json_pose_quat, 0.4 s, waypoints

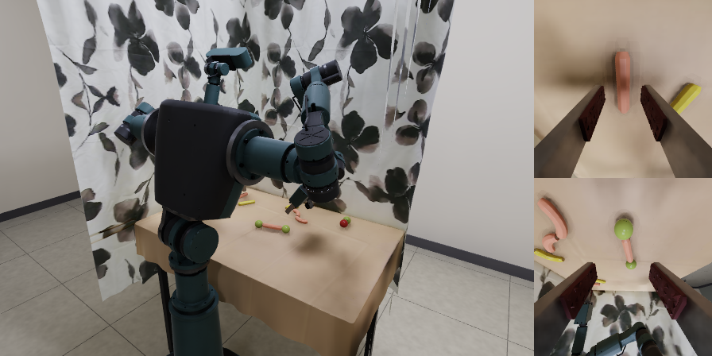R 353 -70 119, -7 58 -81, -99 -12 -1, 49. L 495 348 51, 0 -1 -100, -7 -100 1, 33. Camera -573 -728 656, 72 61 -34, 65 -76 0
{"right": {"position": [0.353, -0.070, 0.119], "rotation": [0.206, -0.715, 0.629, 0.227], "gripper": 0.049}, "left": {"position": [0.495, 0.348, 0.051], "rotation": [0.005, 0.999, -0.036, -0.001], "gripper": 0.033}}

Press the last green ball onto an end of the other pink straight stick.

{"right": {"gripper": 0.050}, "left": {"position": [0.492, 0.348, 0.040], "rotation": [0.005, 1.000, -0.027, 0.000], "gripper": 0.034}}
